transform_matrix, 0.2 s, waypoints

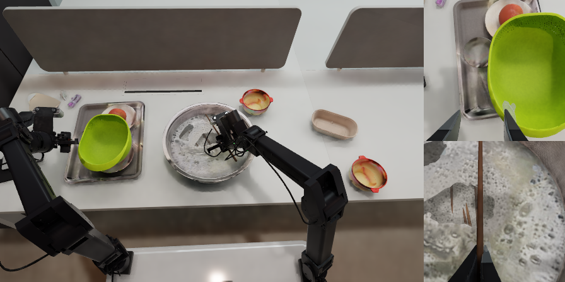R 410 -12 114, 48 28 -83, 50 -86 0, 6. L 316 499 227, 57 0 -82, 1 -100 0, 43. Camera -97 24 915, 54 1 -84, 4 -100 2
right matrix: 0.722 0.502 0.476 0.410 0.418 -0.865 0.278 -0.012 0.551 -0.002 -0.834 0.114; gripper: 0.006
left matrix: 0.823 0.006 0.568 0.316 0.004 -1.000 0.005 0.499 0.568 -0.002 -0.823 0.227; gripper: 0.043

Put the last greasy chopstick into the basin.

right matrix: 0.720 0.497 0.485 0.408 0.410 -0.868 0.280 0.000 0.560 -0.003 -0.829 0.093; gripper: 0.000
left matrix: 0.826 0.005 0.563 0.315 0.000 -1.000 0.009 0.498 0.563 -0.007 -0.826 0.227; gripper: 0.044
